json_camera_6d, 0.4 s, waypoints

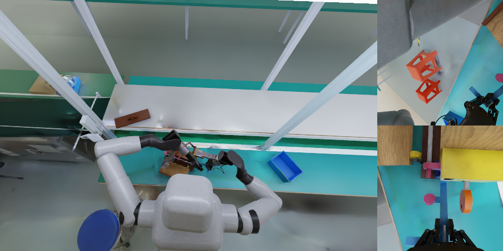R 128 269 1091, -33 35 88, 32 -83 45, 14. L 68 246 928, 62 71 35, -12 -35 93, 25. Camera 1196, 2 -49 -87
{"right": {"position": [0.128, 0.269, 1.091], "rotation": [-0.888, -0.431, -0.157, 0.324, -0.831, 0.452], "gripper": 0.014}, "left": {"position": [0.068, 0.246, 0.928], "rotation": [-0.779, 0.613, 0.132, -0.120, -0.353, 0.928], "gripper": 0.025}}

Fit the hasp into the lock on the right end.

{"right": {"position": [0.128, 0.269, 1.091], "rotation": [-0.888, -0.433, -0.156, 0.326, -0.830, 0.453], "gripper": 0.000}, "left": {"position": [0.076, 0.279, 0.984], "rotation": [-0.491, 0.859, -0.143, -0.466, -0.121, 0.877], "gripper": 0.027}}
